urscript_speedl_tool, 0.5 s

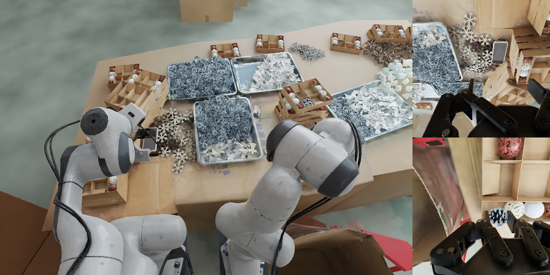R 523 1074 464, -1 100 -1, 13 1 99, 33. L -273 754 496, 1 89 46, -100 3 -4, 88. Camera 1142, -2 84 54, 100 2 0

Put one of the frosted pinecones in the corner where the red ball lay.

speedl(in_tool([-0.001, -0.001, 0.023, 0.00, 0.00, 0.00]), a=5) # right
rq_move(254) # right
speedl(in_tool([0.000, 0.000, 0.000, 0.00, 0.00, 0.00]), a=5) # left
rq_move(0) # left
